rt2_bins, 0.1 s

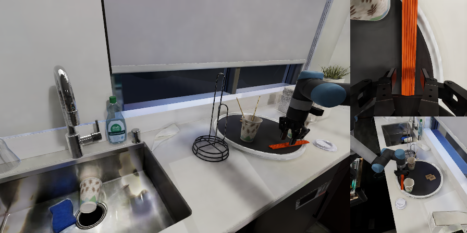R 547 -186 63, 0 0 -100, -99 14 0, 39. Camera 129 555 457, 84 -35 -41, -37 -93 3

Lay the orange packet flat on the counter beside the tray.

0 128 128 127 128 128 128 137
